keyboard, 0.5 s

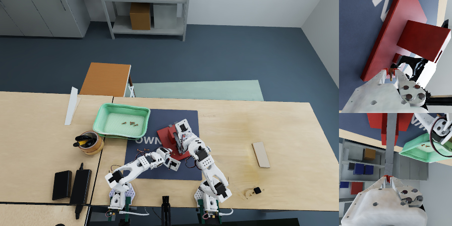R 52 672 304, -42 53 74, -86 2 -51, 0. L 25 813 279, 60 66 46, 34 -72 60, 9. Camera 871, 2 85 52, 100 -2 0

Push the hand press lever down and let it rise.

L> d16 w6 i6 e2 l7 x9
